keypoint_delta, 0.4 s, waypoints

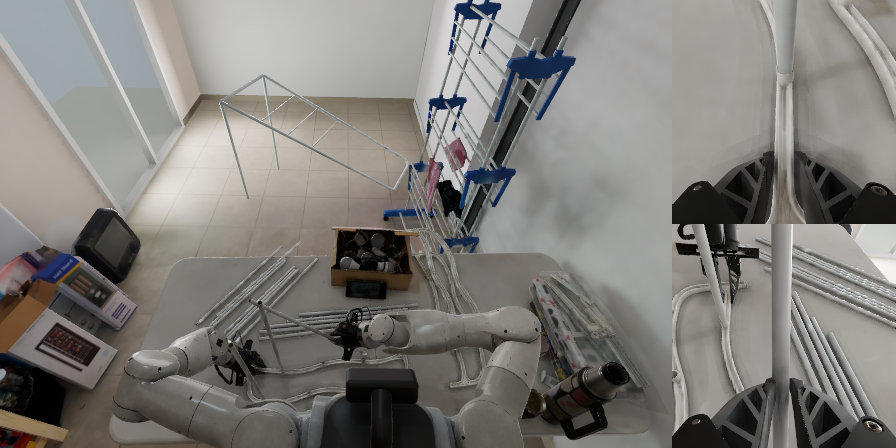R -1 1034 434, -67 71 23, 19 -14 97, 12. L -254 1183 382, 53 85 -3, -6 0 -100, 14. Camera 1196, 1 74 68, 100 -1 0

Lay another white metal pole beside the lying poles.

R483541550596551524586548501 L500500500501500514499500485
